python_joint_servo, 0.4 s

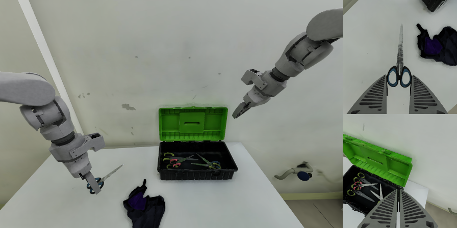R joints 93 -55 -144 -94 113 -55 5, 607 -281 287, 41 22 -89, 44 -90 -2, 4. L joints -95 68 158 -121 -96 65 -2, 375 334 116, 3 -4 -100, -65 -76 1, 61. Base. Camera 46 26 626, 86 0 -50, -1 -100 -1
right.servo_j([1.619, -0.963, -2.513, -1.639, 1.974, -0.952, 0.090])
right.gripper.move(0.004)
left.servo_j([-1.662, 1.195, 2.766, -2.107, -1.678, 1.141, -0.044])
left.gripper.move(0.061)
base.move(0.000, 0.000, 0.000)

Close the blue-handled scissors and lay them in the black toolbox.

right.servo_j([1.619, -0.965, -2.471, -1.653, 2.029, -0.936, 0.010])
left.servo_j([-1.728, 1.182, 2.797, -2.157, -1.473, 1.125, -0.250])
left.gripper.move(0.054)
base.move(0.000, 0.000, 0.001)
